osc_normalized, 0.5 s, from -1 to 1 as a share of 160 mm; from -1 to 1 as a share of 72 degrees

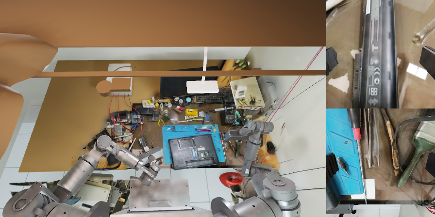R 409 -534 90, -1 -2 -100, 1 -100 2, 96. L 375 95 34, 53 25 -81, 42 -91 0, 92. Camera 69 5 1269, 46 -3 -89, -3 -100 2

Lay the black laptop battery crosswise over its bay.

[0.000, 0.000, 0.000, 0.000, 0.000, 0.000, -1.00, -0.005, -0.007, -0.092, -0.002, -0.002, 0.000, -0.33]
